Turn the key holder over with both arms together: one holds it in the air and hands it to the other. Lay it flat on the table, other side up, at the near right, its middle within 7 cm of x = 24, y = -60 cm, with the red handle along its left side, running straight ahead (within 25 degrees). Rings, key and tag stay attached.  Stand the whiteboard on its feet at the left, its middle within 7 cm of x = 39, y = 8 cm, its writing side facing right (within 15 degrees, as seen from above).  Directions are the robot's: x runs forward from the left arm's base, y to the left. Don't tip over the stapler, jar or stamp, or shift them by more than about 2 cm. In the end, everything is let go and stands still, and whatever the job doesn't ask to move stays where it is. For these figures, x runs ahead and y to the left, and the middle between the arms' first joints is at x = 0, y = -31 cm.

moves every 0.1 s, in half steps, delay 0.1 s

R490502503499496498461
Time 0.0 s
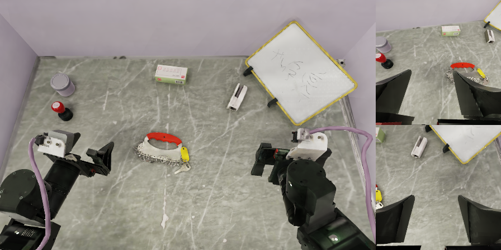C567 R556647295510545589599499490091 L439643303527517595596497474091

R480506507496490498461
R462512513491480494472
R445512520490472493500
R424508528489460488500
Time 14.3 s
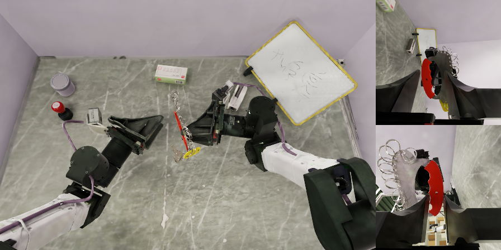C567 R495647308401505516505600498027 L480640314550501587512401495052

R518424514517512513490 L516470518510496493500
R518426514517512513490 L516472515508498494500
R518428514517512513490 L519468516510498493500
R518428514515514514490 L522466516510498493500
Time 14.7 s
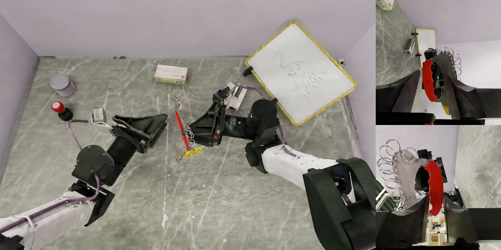C567 R495645308402502517502600495027 L482640315549501587511401495052

R518430514515512511490 L522470516510498493500
R518432514517512510490 L515470514508498494500
R516432515519510509490 L509470513508498494500
R516434515519510509490 L505468514508498494500
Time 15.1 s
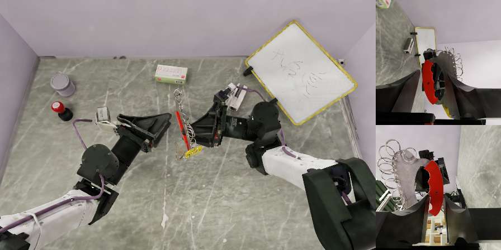C567 R496645308402501519500600493027 L484640316549501587511401495052

R515434514520510508490 L505468511508498494500
R515436514520510508490 L505468511509500496500
R515436514520510508490 L505468511509500496500
R515436514520510508490 L505468511509500496500
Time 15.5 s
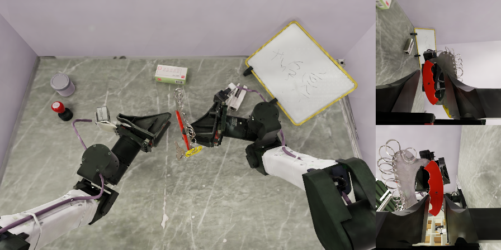C567 R496644308402501519499600493027 L484640316549501587511401495052

R515436514520510508490 L505470511509500496500
R515438514520510508490 L505470511509500496500
R515438514519510506490 L506472508509500496500
R515438514519510506490 L505480506506500495500
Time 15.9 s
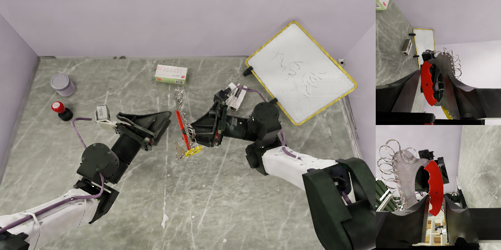C567 R496644308402500519499600493027 L484638317549499587510401494052

R515438514519510506490 L505480506506500495500
R515438514519510506490 L505482506505500496500
R515438514519510506490 L505482506505500496500
R515438514519510506490 L505482506505500496500
R515438514519510506490 L505482506505500496500
R515438514519510506490 L505482506505500496500
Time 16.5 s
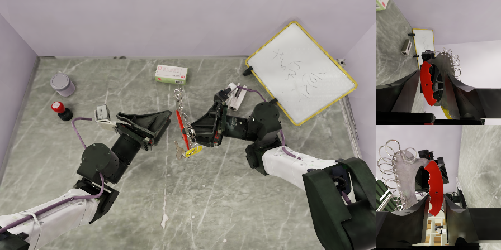C567 R496644308402500519499600493027 L484638317549499587510401493052

R514442512517508507490 L505482506505500496500
R510454507514506505490 L504484505
R504474505510502503490 L502490503
R500492503
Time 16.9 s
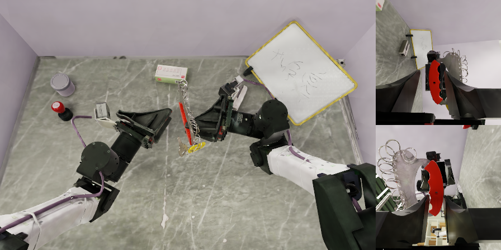C567 R498637309403497523496600500027 L485636317549497587509401492052

R500496503
R500496503
R500496503
R500494503
R500496503 L511500502
R500496503 L520502503
R500496503 L529502506
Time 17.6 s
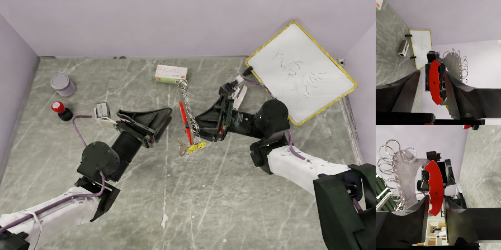C567 R498637309403496523496600501027 L486636318549496587508401491052

R500496503 L532504507
R500496503 L530502508
R500494503 L526502508
R500496503 L516502505
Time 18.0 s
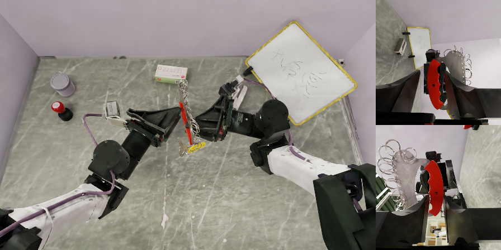C567 R498637309403496523496600501027 L491636318550496587508401491052

R500496503 L512502506
R500496503 L512504506
R500496503 L515506507
R500496503 L516508505
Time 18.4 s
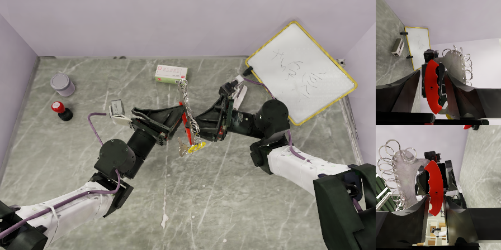C567 R498637309403496523496600501027 L494635319549495587507401490052

L516506505
L514506505
L508506504
L502506503
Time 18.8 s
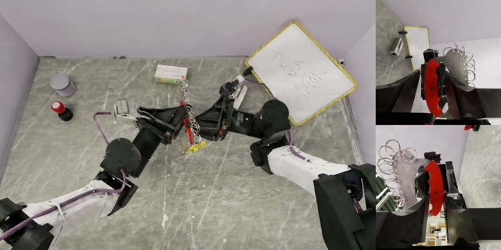C567 R498637310403496523496600501027 L497635320549495587507401490052

L500506503
L498508501
L498508501
L498510501
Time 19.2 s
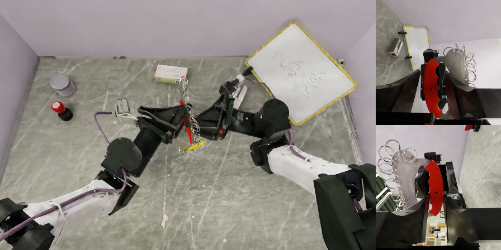C567 R498636310403496523496600502027 L497635320549494587507401490052

L498510501
L498510501
L500508500
L500508500
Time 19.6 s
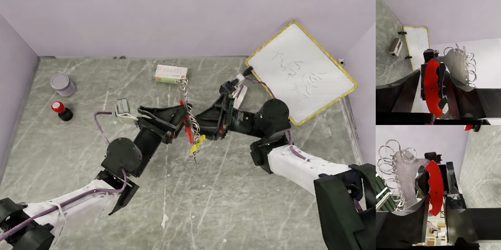C567 R498636310403495523496600502027 L497635320549494587507401490052

L500508500
L500506500
L500506500
L500504500
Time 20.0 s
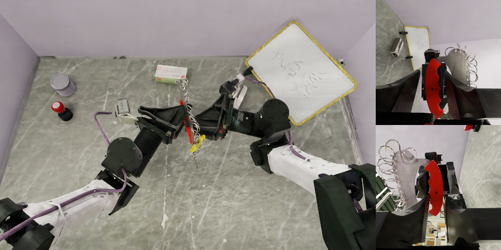C567 R498636310403496523496600502027 L497635320549495587508401491052

hold
hold
hold
hold
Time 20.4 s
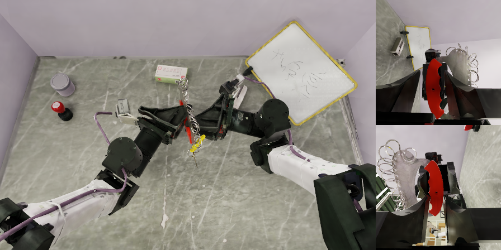C567 R498636310403496523496600502027 L497636320549496587508401491052

L500500500501500502460
L499500498501500502460
L498498501501500502460
L497504500500500503474
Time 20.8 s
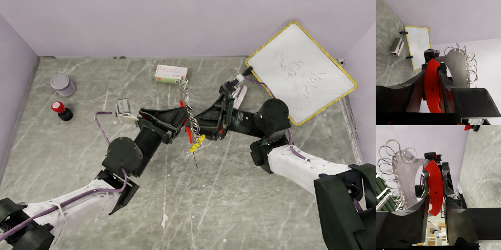C567 R498636310403496523496600501027 L497635320549496587508401491027

L497504500500500503474
L499504498500500503474
L499504498
L497504500
hold
hold
L499504498
hold
L499504498
hold
hold
hold
L499504498
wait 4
L499504498
hold
hold
L499504498
L499504498
L500504500
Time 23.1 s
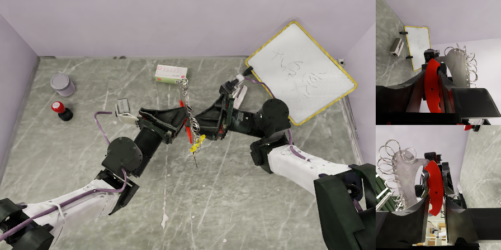C567 R498636310403496523496600501027 L497635320549495587508401490027

L500506500
L500506500
L500506500
L500506500
R500502500500500500526 L500506500
R500502500500500500526 L500506500
R500502500500500500524 L500506500
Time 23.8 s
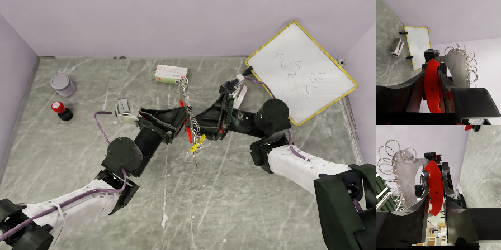C567 R498636310403495523496600502038 L497636320549497587510401491027

R500506500 L499490498503500493490
R500504500 L499490498503500493490
R500504500 L500490500503500493490
R500504500 L500490500503500493490
R500504500 L500490500503500493490
R500504500 L499490498503500493490
R515506504 L500490500503500493490
R530506508 L500490500503500493490
R557508513 L500490500503500493490
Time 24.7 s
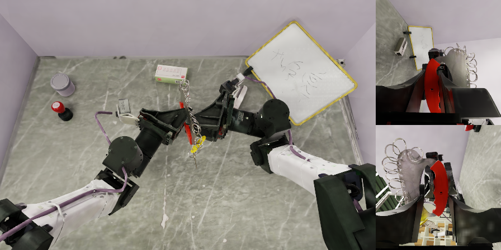C567 R498636310403495523496600503051 L497637320549499587512401492027

R580510519496502498500 L499490498503500493490
R569512514 L499488498503500493490
R570520508496504495500 L505492496503500498490
R570524504500504493500 L511494492503500500490
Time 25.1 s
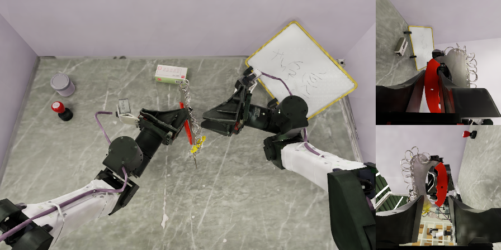C567 R509635314404495526496600506051 L497637320549499587512401492027

R581528503502506489500 L515498489501500504490
R563528499500504490500 L513496491
R568534498504510485500 L522500486503502510490
R567536491509514481500 L528498484502502516490
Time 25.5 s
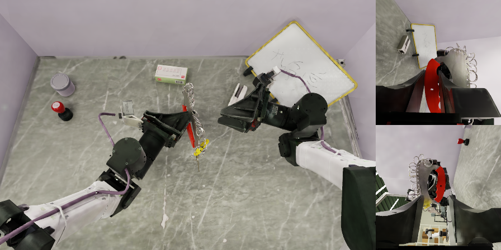C567 R520637317405496531500599510051 L499640318550502587516401493027

R563534489510514480500 L532496482503502518490
R576536492514518478500 L545496477505502524490
R582540497514522475500 L551488478507502530490
R569544492509518479500 L547476483509500526490
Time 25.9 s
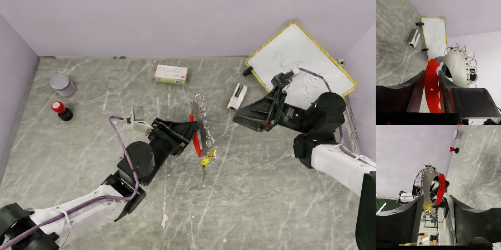C567 R532640319408502540511597521051 L505648313551514585532405497027

R573548492511520477500 L552472482510502527490
R575550495512522476500 L552476482509500530490
R567546494509520479500 L545478487507498527490
R574544496511522477500 L550484484507500530490
